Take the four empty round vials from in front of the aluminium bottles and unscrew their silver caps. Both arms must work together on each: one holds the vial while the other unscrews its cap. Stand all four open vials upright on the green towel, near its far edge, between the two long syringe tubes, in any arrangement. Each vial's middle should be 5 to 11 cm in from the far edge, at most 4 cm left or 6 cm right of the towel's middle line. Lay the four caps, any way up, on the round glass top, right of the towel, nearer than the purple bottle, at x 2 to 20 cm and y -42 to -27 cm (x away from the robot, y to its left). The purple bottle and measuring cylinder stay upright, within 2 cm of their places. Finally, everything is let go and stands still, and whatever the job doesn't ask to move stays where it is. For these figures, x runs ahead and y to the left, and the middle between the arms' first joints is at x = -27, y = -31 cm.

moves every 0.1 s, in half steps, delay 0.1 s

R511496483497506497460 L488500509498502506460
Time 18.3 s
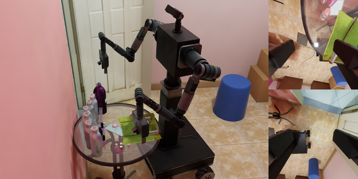C534 R435790749499600500468499595080e492774777 L509792551504600499464503593080e569776568

R521494465494516494460 L474500520497504514460
R538488431489528490469 L455502537496506524472
R554484403485536484482 L439502550493508531485
R562482388481538482493 L435504557492508533495
R564478383479542482500 L430504558491508537500e529524544
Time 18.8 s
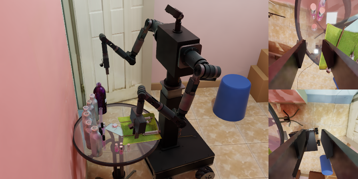C534 R445787732507599491490510599029e496774762 L499793558484599493468502595032e573779573

R564478381480544480500 L429502560491510537500e533524544
R564480381480542480500e552492417 L433504563491510535500
R566480382480542480500e557492431 L434506563493510538500
R564480387482542481500 L438506567495510538500e546522638
R561480384484542479500 L444510573496510539500
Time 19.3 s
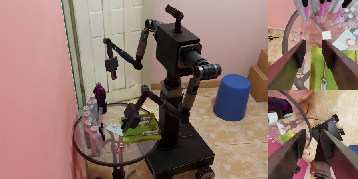C534 R461780699515593467535526590028e509772738 L479794572449585486476501597031e583785590

R557482383489542479500 L446512572494512540500
R545486382494538481500e535490474 L449514571496512541500e582514472
R535492385501538479500e499498502 L449514571496514541500e573510456
R528496389507536481500 L454514562493514538500
R525496390507534481500 L457518559494510534500
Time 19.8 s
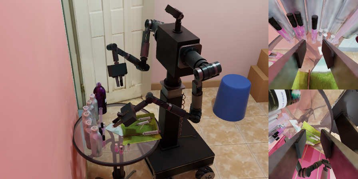C534 R473776667515588456571521567028e520768726 L464797589419557489487500599031e601789595

R524496392505536481500e463484497 L466520541497506525500
R524496394507534481500e455480496 L477524528499504515500e509500493
R517500423507526486500 L484514515498502510500e501500479
R511500447505518491500 L490508509
R506498472502510494500e478492501 L494498506
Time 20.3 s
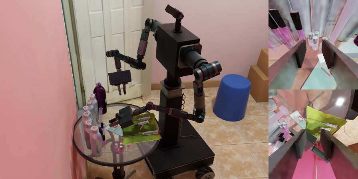C534 R478775640515588456590506544028e513763723 L458804596410543491491502600031e607789595

Re487500506 L496494505
R499502504 L495492507
L495492507
L497494503
L499496502
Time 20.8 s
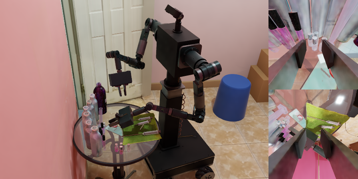C534 R479775638516588456591505542028e511762723 L457804597410542491491502600031e607789595

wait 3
L494502500
L490504498
L480508497501498503500
L472512496
L472514496e472500473
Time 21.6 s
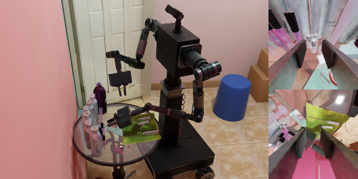C534 R479775638515588456591505541028e511762723 L454805597409541492491501600031e604789596

L472512496e472498466
L474512495
L478512496
L480512497
L480510497
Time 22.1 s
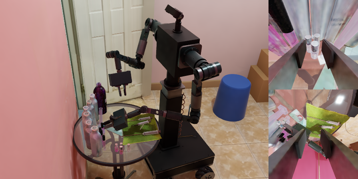C534 R479775638515588456591505541028e511762723 L447808596409541491491500600031e598788592

L485508499e485498482
L492504499e489498477
L496500499500502500479
L500500500500500500479
L500500500500500500494
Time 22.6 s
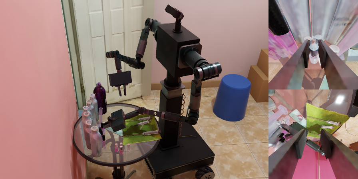C534 R479775638516588456591505541028e511762723 L444809595409541491491500600016e595788589

L500502500500500500494
L504500499500500500494
L508498501500500500504e506500483
L515496499e513500481
L524498498
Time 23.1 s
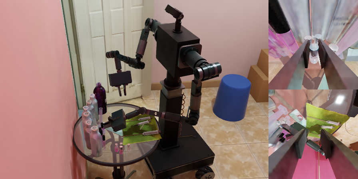C534 R479775638516588456591505541028e511762723 L445809595409540491490500600016e596788588

L525502496
L524504494
L514504497
L507502498
L503502499500500500518
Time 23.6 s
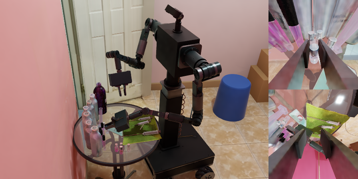C534 R479775638516588456591505541028e511762723 L450809594409541491490500600016e601788587

L500502500500500500518
L500500500500500500505
hold
L500504500
L500510500
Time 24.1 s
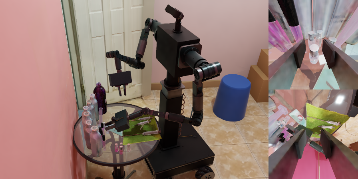C534 R479775638516588456591505541028e511762723 L450809595409540491491500600034e601788587

L500520500
L498526499
L498528499
L498526499
L498520499
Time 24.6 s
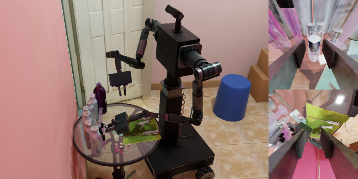C534 R479775638516588456591505541028e511762723 L450815594409540491491501600034e601788588

L500512500
L500506500500500500481
L500502500500500500481
L500500500500500500494e498500489
L500500500500500500493e498500489
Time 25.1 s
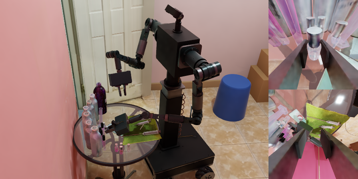C534 R479775638516588456591505541028e511762723 L450817594409540491491500600022e601788590

L500500500500500500493
hold
hold
L500500500500500500514
L500500500500500500507
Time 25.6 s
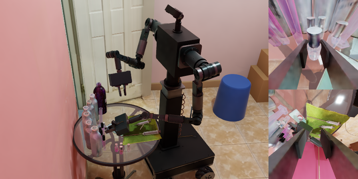C534 R479775638516588456591505541028e511762723 L450817594409540491491500600027e601788589

hold
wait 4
L502500501
L504500501
L504500499
L504502499
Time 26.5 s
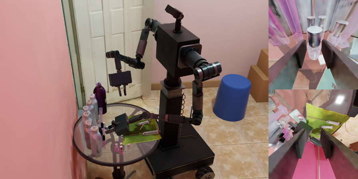C534 R479775638516588456591505541028e511762723 L450818594409540491490500600030e602788589

L502502501500500500485
L502500501500500500485
L502500501500500500493
L502500501500500500493
L500500500500500500493e499500491
Le497500490
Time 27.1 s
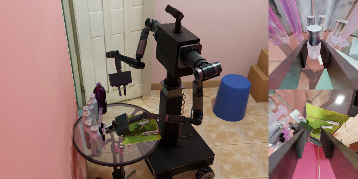C534 R479775638516588456591505541028e511762723 L451818594409540491490500600022e602788589

hold
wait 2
L506492500
L511484500
Re469502521 L519468507498508499490
Re458502527 L528460512499514497490
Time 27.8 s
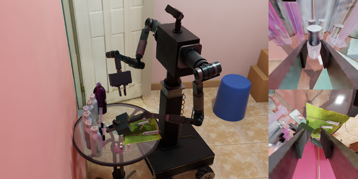C534 R479775638516588455591504541028e510762724 L453815595409540492491500600022e603787583

R495502502 L530460524495530496490
L528462536491546495490
Re457498529 L529468536489556494504
Re447498536 L531470539488560493500
R494504504 L537478539481558487490
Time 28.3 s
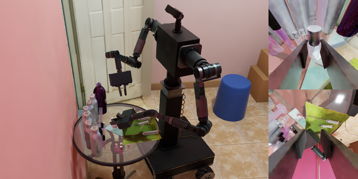C534 R479775638516588455591505541028e504762728 L461805604415546525530504595022e599775549

L543482545481556482490
R503506497e460496528 L548484545478554479504
R505514493e455496535 L551488546474552478500e429432474
R503530491 L549488552476552478490e440476508
R506540483 L549488558480550478490
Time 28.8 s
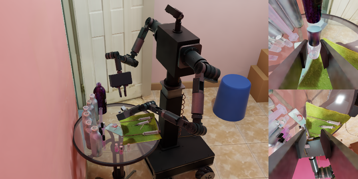C534 R479777637515588455591505541028e498762732 L475803618449569552576508564022e577746524

R509542482 L535486545485538484504
R511542483e480500520 L525490530487528489500e459510530
R509532488e470496523 L511494517493514495490e489528526
R501524496 L500496506500502500504
R501512498
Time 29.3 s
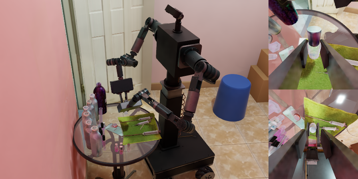C534 R481787632515588456591505542027e497763735 L483801628473579555592504540022e565746530

R499504502 L501502498501500498490e504512506
Le504512506
L500502500500498500504
hold
hold
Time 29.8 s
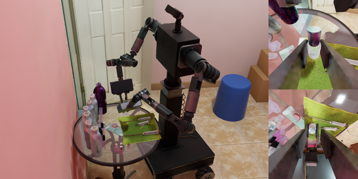C534 R481787632516588456591505541027e497763735 L483801627472579554591504541022e566748530

hold
hold
hold
hold
R501506498
R502510494 L500500500500500500490
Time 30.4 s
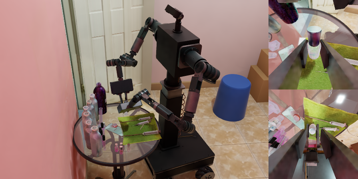C534 R481788632516588456591505541027e496763735 L483801627473579554591503541022e566748530

R502518490
R502524488499500497500e486496510 L500500500500500500504
R504524489e481494512
R498524493 L500500500500500500490
R502516494
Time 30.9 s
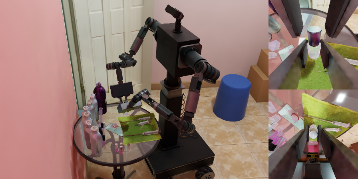C534 R482793629517588455591504541027e494762737 L483801627473579554591503541022e566748530

R501508496 L500500500500500500504
R501502498500500500482e484492509
R501500498500500500482e479490511 L500500500500500500490
R497502501500500500494
R499502502500500500495 L500500500500500500504
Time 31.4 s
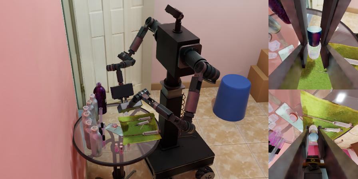C534 R483795628517588455591503541016e492761738 L483801627473579554591504540022e566748530

R500500500495476513495
R500500500491454524504 L500500500500500500490
R499502502487430536500e462478518
R497500501483408547500e457472519 L500500500500500500504
R495500502483404551500
